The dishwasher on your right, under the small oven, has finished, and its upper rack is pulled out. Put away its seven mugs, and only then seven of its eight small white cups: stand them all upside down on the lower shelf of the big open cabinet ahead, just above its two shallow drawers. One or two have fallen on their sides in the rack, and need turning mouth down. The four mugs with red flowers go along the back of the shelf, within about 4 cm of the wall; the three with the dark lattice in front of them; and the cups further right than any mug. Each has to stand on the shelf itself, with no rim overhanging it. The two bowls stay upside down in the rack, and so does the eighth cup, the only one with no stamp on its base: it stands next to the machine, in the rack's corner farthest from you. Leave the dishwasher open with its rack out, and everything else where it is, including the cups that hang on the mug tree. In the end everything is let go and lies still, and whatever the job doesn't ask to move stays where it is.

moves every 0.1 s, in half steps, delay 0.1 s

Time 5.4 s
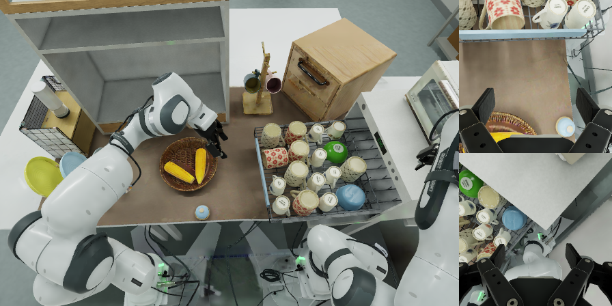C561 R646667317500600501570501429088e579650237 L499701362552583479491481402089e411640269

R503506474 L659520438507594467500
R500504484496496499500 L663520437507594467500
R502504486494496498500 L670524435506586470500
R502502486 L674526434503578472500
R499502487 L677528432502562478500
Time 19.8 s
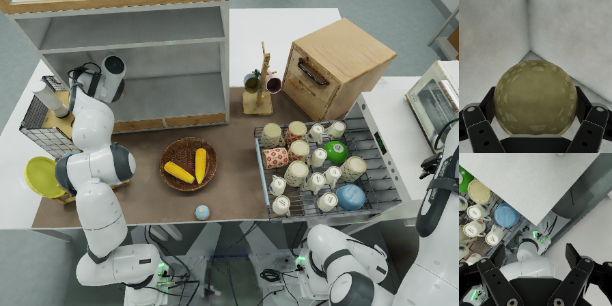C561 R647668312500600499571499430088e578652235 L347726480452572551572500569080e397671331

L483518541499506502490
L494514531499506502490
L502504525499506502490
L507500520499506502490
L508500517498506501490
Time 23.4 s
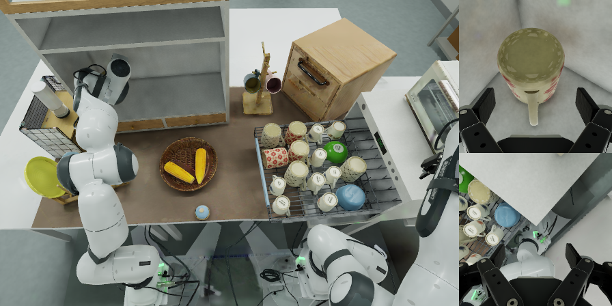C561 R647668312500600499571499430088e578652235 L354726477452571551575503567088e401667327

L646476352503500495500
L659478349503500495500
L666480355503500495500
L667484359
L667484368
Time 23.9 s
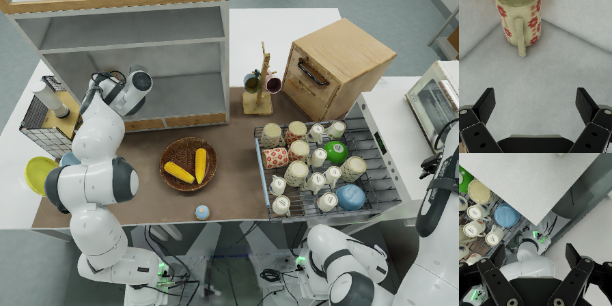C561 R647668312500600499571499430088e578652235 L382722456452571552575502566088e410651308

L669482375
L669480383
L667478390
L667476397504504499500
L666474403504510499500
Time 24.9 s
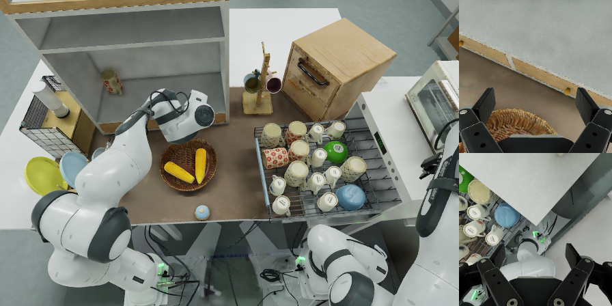C561 R647668312500600499571499430088e578652235 L449718419463572559586502551088e416641280

L675478415499560498500
L677480416497562497500
L678480418497562497500
L682482419497564497500
L684482422497564497500
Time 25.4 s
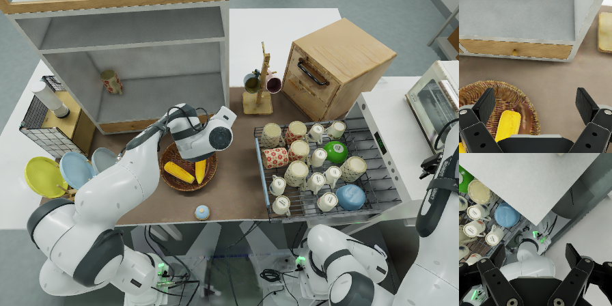C561 R647668312500600499571499430088e578652235 L482716403487574566599503516088e415640273

L685484424497564497500
L686484427497564497500
L689486431497560495500
L696488437497556495500
L703490443497546495500
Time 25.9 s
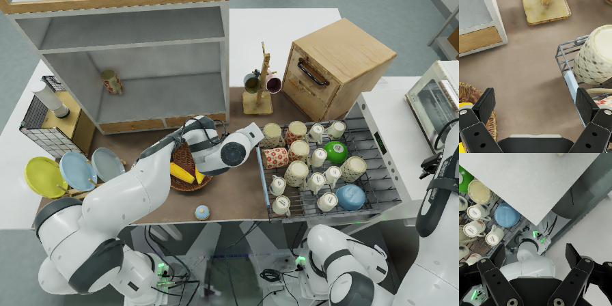C561 R647668312500600499571499430088e578652235 L515714386513576564597502477088e418640272

L710492447497538497500
L710496453499528496500
L709500457499518498500
L687506472499508498500
L671508487
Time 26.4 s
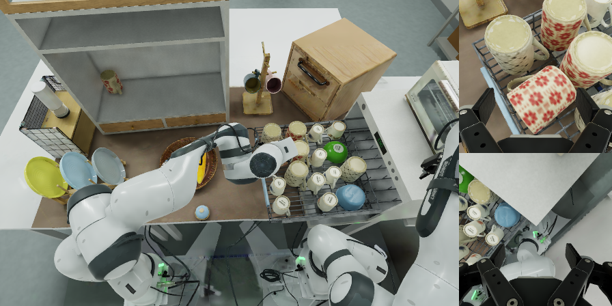C561 R647668312500600499571499430088e578652235 L548715373527577558590502456088e428643280

L637514507
L608518522501496496500
L573510527501496496500
L547500525502496494500
L532490519502496494500
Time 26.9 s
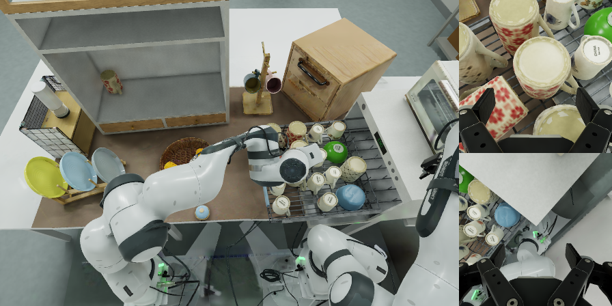C561 R647668312500600499571499430088e578652235 L567720371527577557589502455088e441650289

L524484512503496495500
L518482509503496495500
L516484508501496496500
L515490506
L512496503
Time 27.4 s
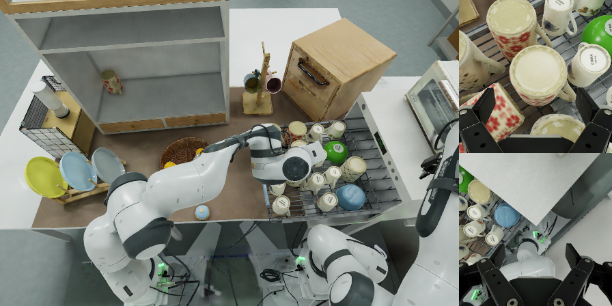C561 R647668312500600499571499430088e578652235 L569718372528577558590501456088e442651290

L508502502
L503504503
hold
hold
L496498501
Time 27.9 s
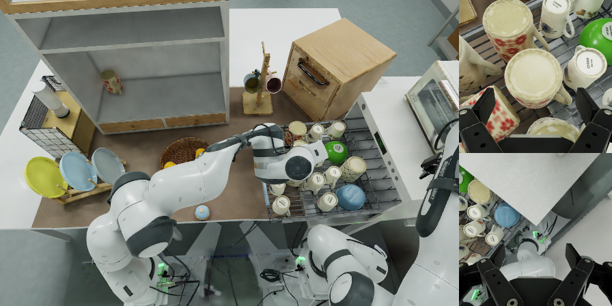C561 R647668312500600499571499430088e578652235 L570719373528577558590500456088e444652291

L496498499
L497498497
L497498497
L497498497
L496498499
L496498499
L498506508
L502514517
L506526524
L511536530
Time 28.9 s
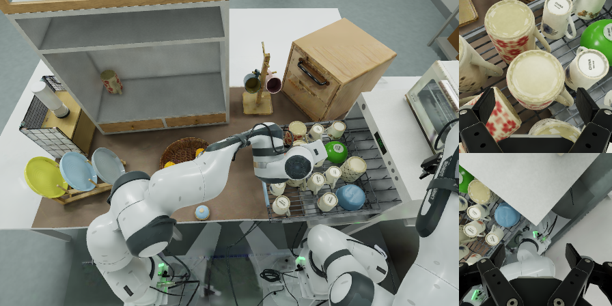C561 R647668312500600499571499430088e578652235 L570719374527577558590501457088e444652292

L518542534
L525542538
L530538537
L530536535502502494500
L530528528502502494500
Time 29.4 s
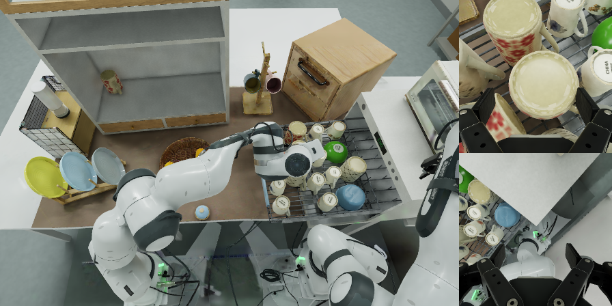C561 R647668312500600499571499430088e578652235 L570725379526577558590502457088e446655295

L525526525
L520518520
L515518512
L514518510
L513518507
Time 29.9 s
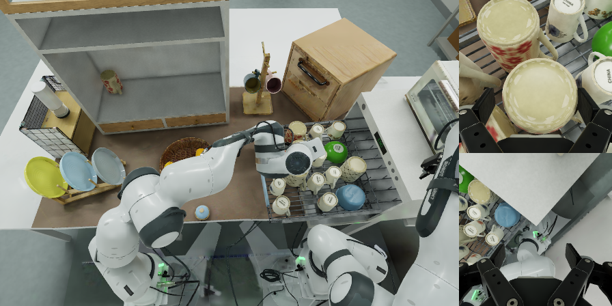C561 R647668312500600499571499430088e578652235 L572727381526577559590502457089e448657297

L513518505
L513516505
L511516505
L510514501
L507510498
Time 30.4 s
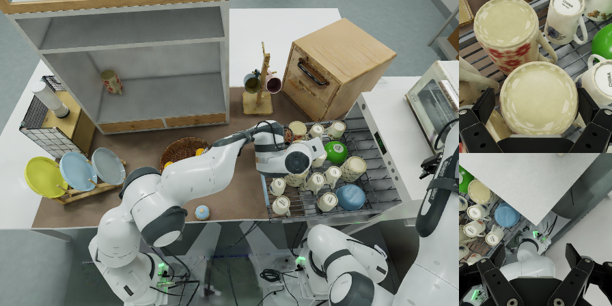C561 R647668312500600499571499430088e578652235 L573728382527576558590501457089e449657298

hold
L502488501
L499482502
L498484501
L496490499
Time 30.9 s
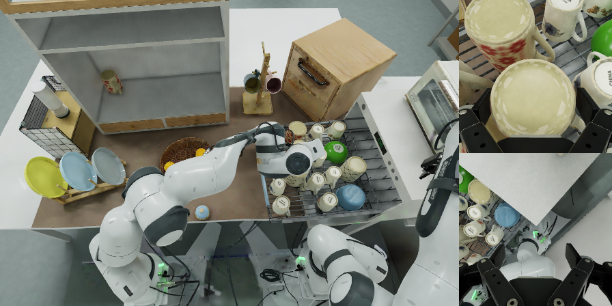C561 R647668312500600499571499430088e578652235 L574730382528576558590500456089e450658298

L494496498
L494498498
L494498498
L494498498
L495500497
L495500497
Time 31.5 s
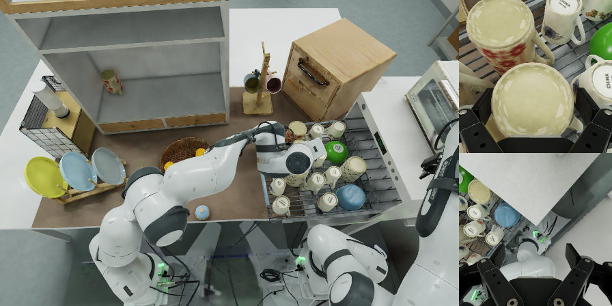C561 R647668312500600499571499430088e578652235 L574729382528576558590500457089e450658298

L495502497
L495504497
L495504497
L494502498
L496500499
hold
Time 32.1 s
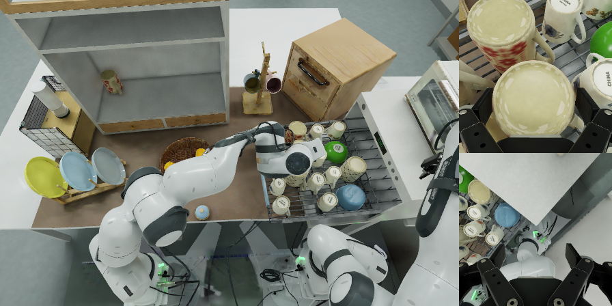C561 R647668312500600499571499430088e578652235 L574729382528576558590501456089e449658298

hold
L499500502500500500460
L499502502500500500460
L499502502500500500460
L500502500500500500460
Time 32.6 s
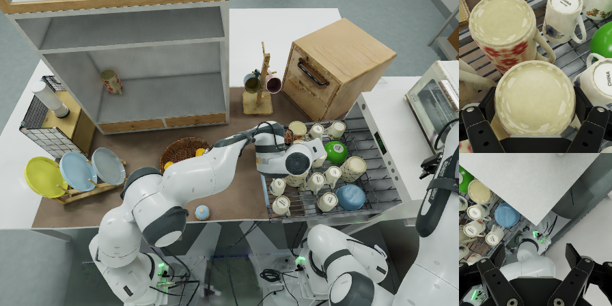C561 R647668312500600499571499430088e578652235 L574729382528576559590501456081e449658298

L500502500500500500460
L500502500500500500460
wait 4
L500494500
L500484500
L500470500
L500456500
L500442500
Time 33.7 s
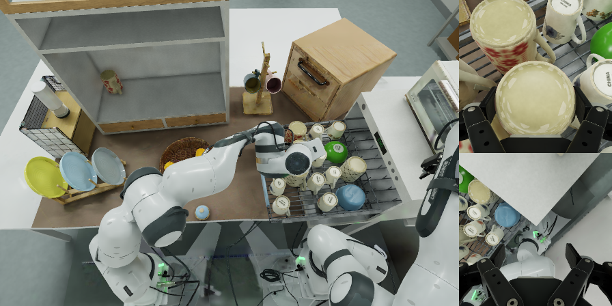C561 R647668312500600499571499430088e578652235 L574728382528576559590501457080e449657297

L501430498
L503438497
L507450496
L509466496
L511476497
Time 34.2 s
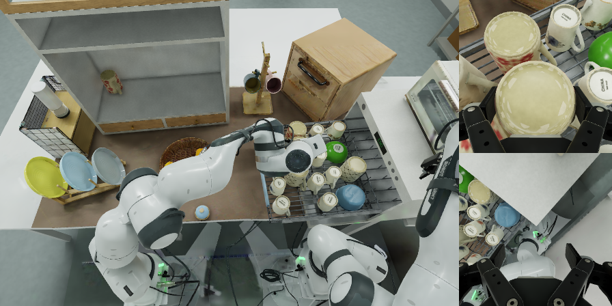C561 R647668312500600499571499430088e578652235 L572722382528575560591501458080e447656296

L511478499
L511478499
L510480501
L510486501
L508494502
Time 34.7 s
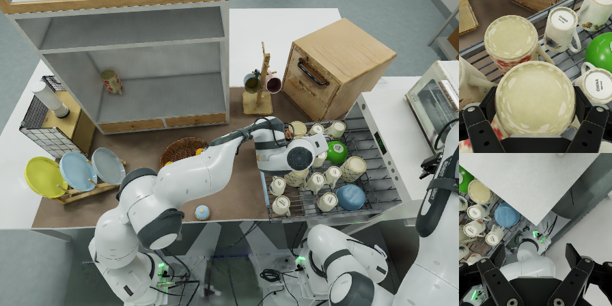C561 R647668312500600499571499430088e578652235 L573719382528576559590501457080e447656296

L506502502
L503506503
L503506503
L503506503
L504502501
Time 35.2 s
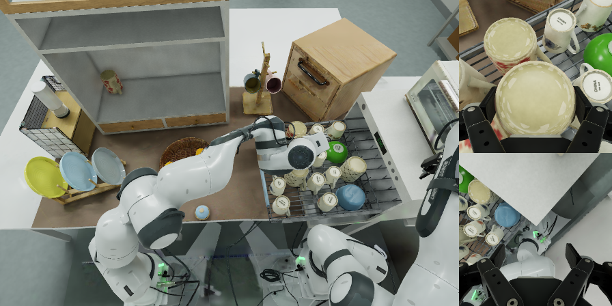C561 R647668312500600499571499430088e578652235 L573719382527576559590501457080e448656296

hold
hold
hold
hold
hold
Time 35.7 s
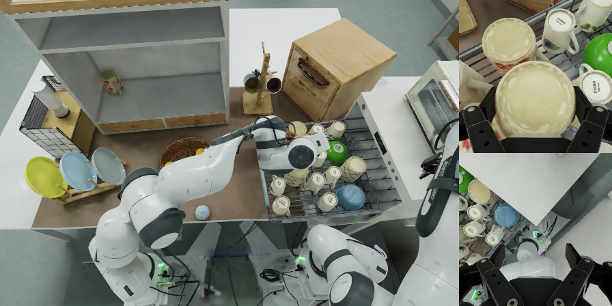C561 R647668312500600499571499430088e578652235 L574719382528576558590501457080e448656296

hold
L498474499
L498448499
L489428503
L478416507
L460420512
L444430518
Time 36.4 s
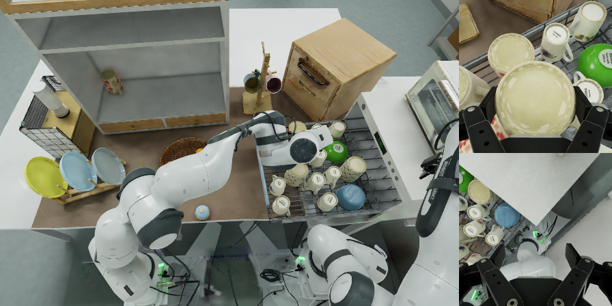C561 R647668312500600499571499430088e578652235 L574710383529576558590500456080e447655296

L420442529
L402454536
L370466547
L348472553
L326478558
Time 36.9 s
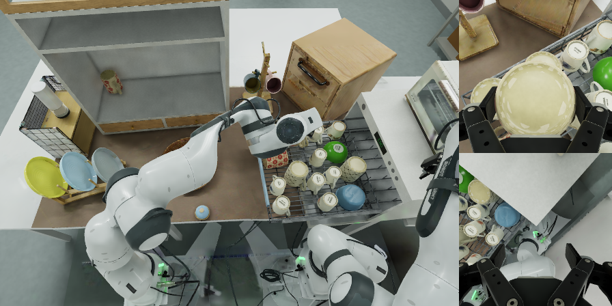C561 R647668312500600499571499430088e578652235 L561699392528576558590500457080e440651294

L313484561
L303490558
L300496555
L297502549
L299506543
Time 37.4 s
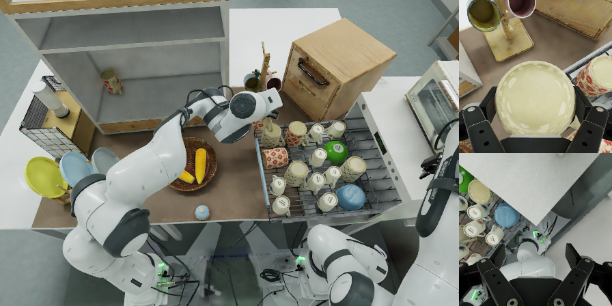C561 R647668312500600499571499430088e578652235 L529695408528577557590500456080e427645288

L300512539
L301514535
L300518529502494499490
L301520527502492499490
L302524521503488497490
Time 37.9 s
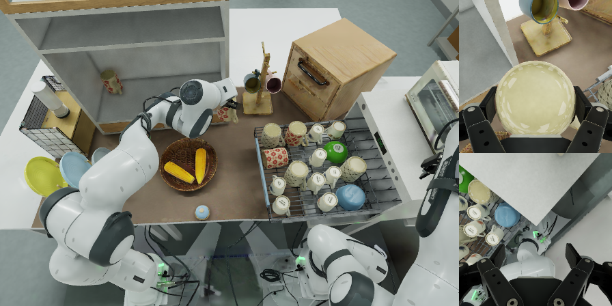C561 R647668312500600499571499430088e578652235 L493697420527578557590501457080e418641281

L303526519503486497490
L303530517503482497490
L305530518502482499490
L307532518504480499490
L311534521505480497490
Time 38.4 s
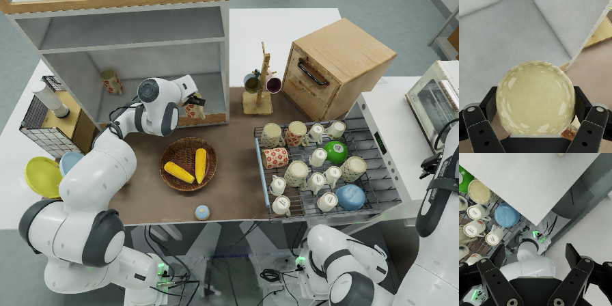C561 R647668312500600499571499430088e578652235 L456702428521578559594501465080e412640277

L313538528503480497490
L316540533503480497490
L320540548502480499490
L324544564502480499490
L334544589502480499490
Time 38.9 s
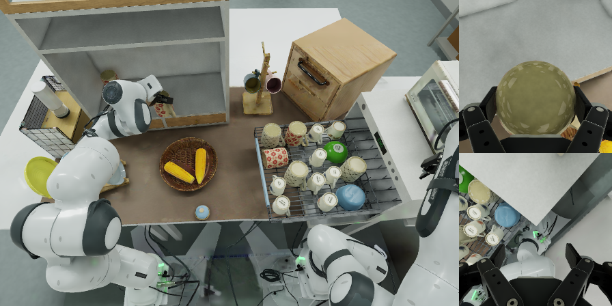C561 R647668312500600499571499430088e578652235 L421709434515578561597500476080e409641281

L341540612504480499490
L355536636504482501490
L365536655502484501490
L384534660502488501490
L400530662500490500490
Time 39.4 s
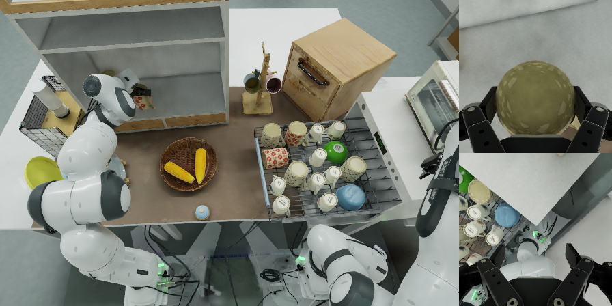C561 R647668312500600499571499430088e578652235 L393716453509577563599500486080e409646299

L421524647500494500490
L435516630
L446512612
L452508599
L456510590
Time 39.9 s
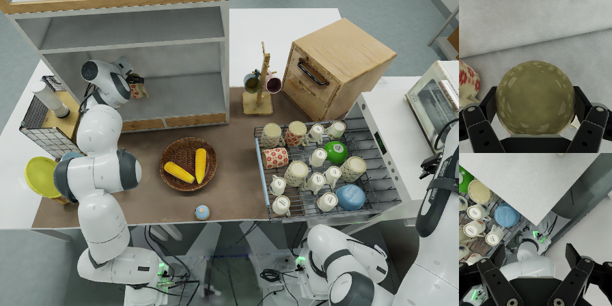C561 R647668312500600499571499430088e578652235 L381722475506577563599501489080e407660321

L457516584
L464522567
L471528555
L480526538
L485524525
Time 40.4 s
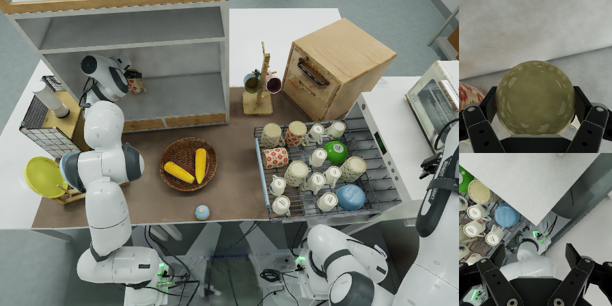C561 R647668312500600499571499430088e578652235 L375726487506577563599502488080e403671332

L490512514
L490504506
L491504502
L492504500
L492504500
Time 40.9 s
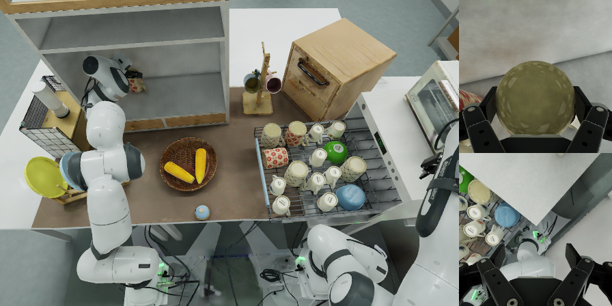C561 R647668312500600499571499430088e578652235 L375728489507577564599501488080e403674334

L492504500
L492504500
L492504500
L494504498
L498502499
hold
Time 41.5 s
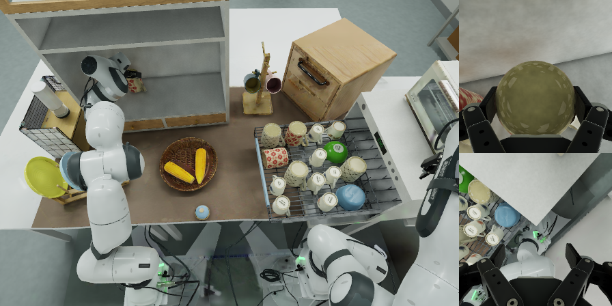C561 R647668312500600499571499430088e578652235 L374728489507577564599500489080e402675334

hold
hold
L500502500499500502514
L500502500499500502509
L500502500499500502509
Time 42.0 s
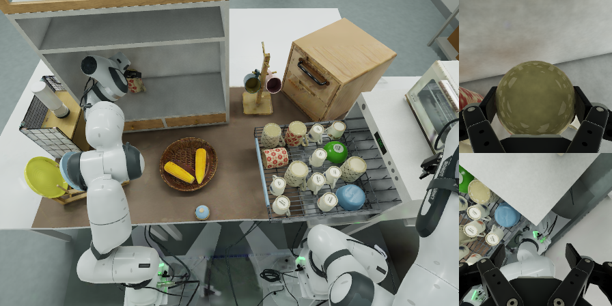C561 R647668312500600499571499430088e578652235 L374728489507577564599500490082e402675334

L500502500499500502505
hold
L501504498
hold
hold
hold
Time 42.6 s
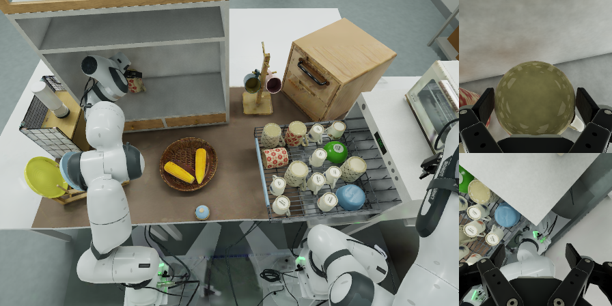C561 R647668312500600499571499430088e578652235 L374728489507577564599500489088e402675334

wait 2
L497496489
L497492481
L497488472
L495486466
L495480455
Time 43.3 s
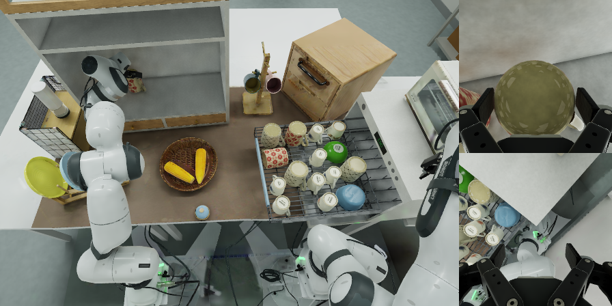C561 R647668312500600499571499430088e578652235 L374728489507577564599500489088e402674334

L495478449
L495472433
L496470420
L496460396
L495452375
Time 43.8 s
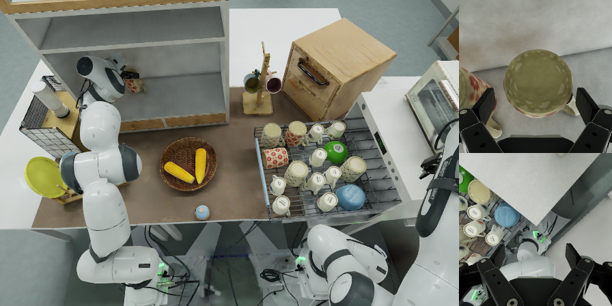C561 R647668312500600499571499430088e578652235 L372724483506577564600499491088e403668328

L503446362499502502500
L513446357
L535454365
L555462376501502502500
L583472387
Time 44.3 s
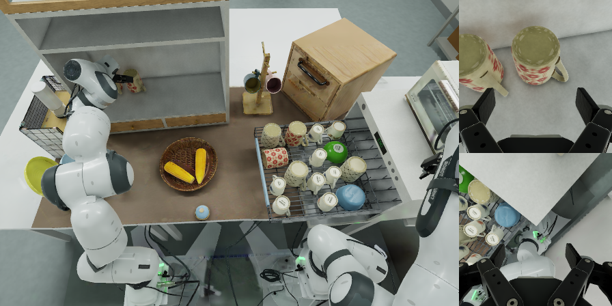C561 R647668312500600499571499430088e578652235 L372714465506577564600500492088e405654313

L603476397502498501500
L635480403500496500500
L657480406496494499500
L674484411490492499500
L683484415484492498500
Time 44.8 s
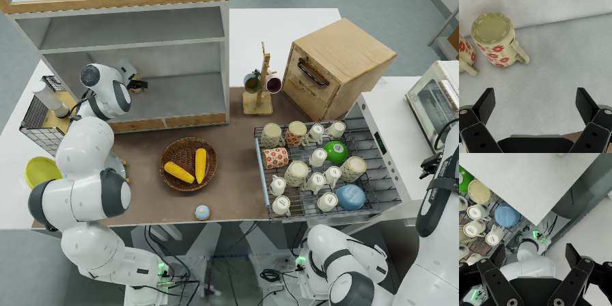C561 R647668312500600499571499430088e578652235 L395708452503578562600502493088e409645297

L687488418476492498500
L684492422469492498500
L680492427467492500500
L678490437469492500500
L678490443477490500500
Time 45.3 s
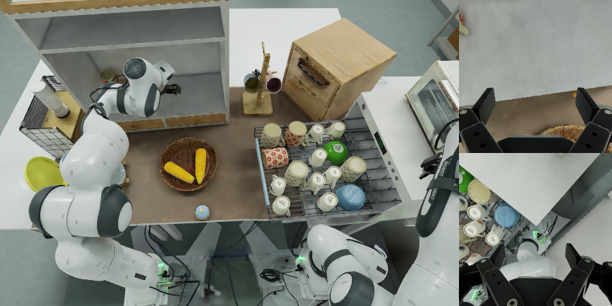C561 R647668312500600499571499430088e578652235 L432707439501587549600501498088e413643289

L679492447484490500500
L682498452496492499500
L682502452504492499500
L681504448518492501500
L682504444527492501500
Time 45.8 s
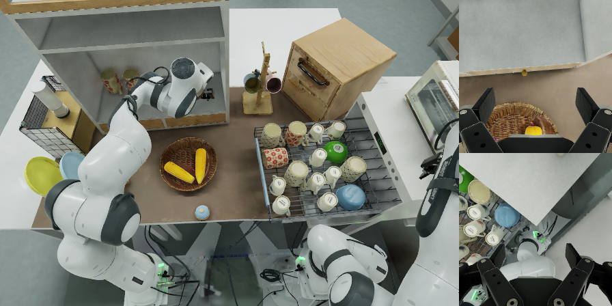C561 R647668312500600499571499430088e578652235 L467705428498589545600501504088e419643289

L681502442537494501500
L680506437541494500500
L677512432542496498500
L677514430542496498500
L680516429533496498500
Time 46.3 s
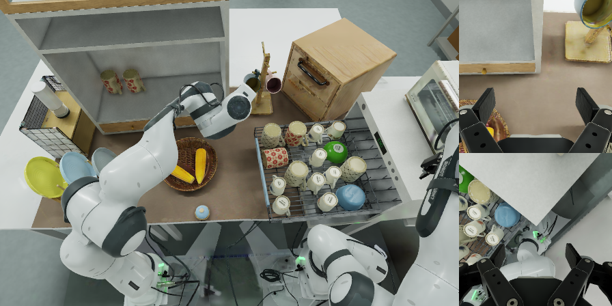C561 R647668312500600499572499430088e578652235 L502705417491575565599502510088e426644288

L680518429525496498500
L681516431515494500500
L684514436510494501500
L687516441506496502500
L690522444
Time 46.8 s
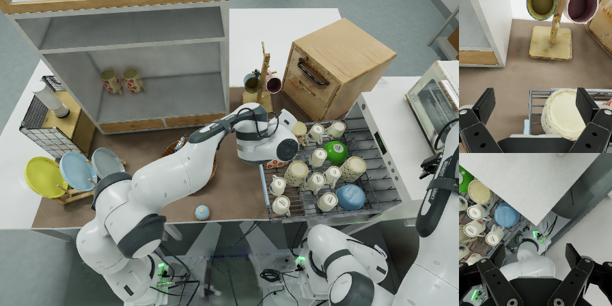C561 R647668312500600499572499430088e578652235 L535707401490564576599500513088e439650290

L682530452
L674536460
L649540477
L626542491
L591542509
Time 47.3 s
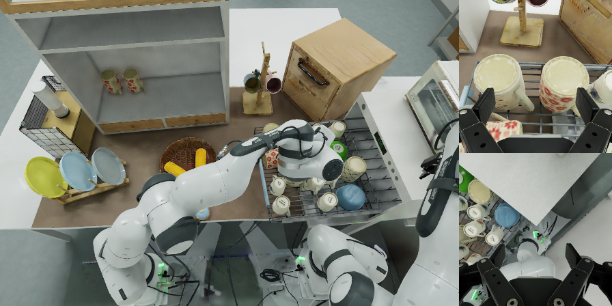C561 R647668312500600499572499430088e578652235 L565712390490563577599499514088e459664295

L562540522
L538526522
L523512514
L515502504497504505500
L511496497497504505500
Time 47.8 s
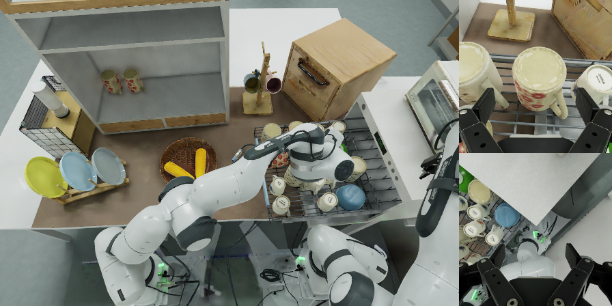C561 R647668312500600499572499430088e578652235 L574718394489563577599497516088e469676298

L508498492496504507500
L507500489496506507500
L507504489496504507500
L504506493497504503500
L503506497
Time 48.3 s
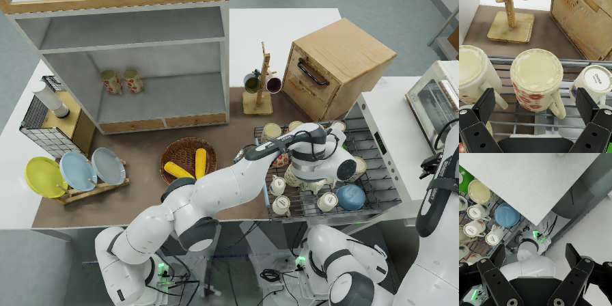C561 R647668312500600499572499430088e578652235 L575717393489563577599499515088e470678298

L500506500
hold
hold
hold
hold
